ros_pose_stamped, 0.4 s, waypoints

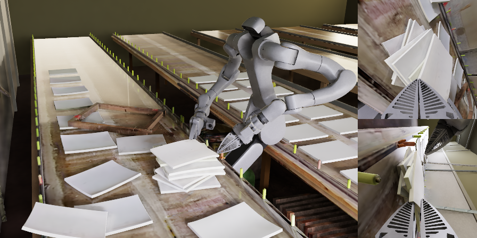R 328 5 100, 53 83 -15, 8 13 99, 15. L 267 213 116, 67 -31 -67, 48 -51 72, 0. Camera 998 1694 875, -32 -88 -34, -94 34 0
right_pose: {position: {x: 0.3276, y: 0.0055, z: 0.0997}, orientation: {x: 0.214, y: 0.728, z: 0.626, w: 0.183}}
right_gripper: {position: 0.0147}
left_pose: {position: {x: 0.2672, y: 0.2134, z: 0.1164}, orientation: {x: 0.828, y: 0.388, z: 0.262, w: 0.310}}
left_gripper: {position: 0.0000}

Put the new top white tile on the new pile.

right_pose: {position: {x: 0.3284, y: 0.0043, z: 0.1130}, orientation: {x: 0.214, y: 0.728, z: 0.626, w: 0.182}}
right_gripper: {position: 0.0000}
left_pose: {position: {x: 0.2673, y: 0.2136, z: 0.1165}, orientation: {x: 0.828, y: 0.387, z: 0.262, w: 0.310}}
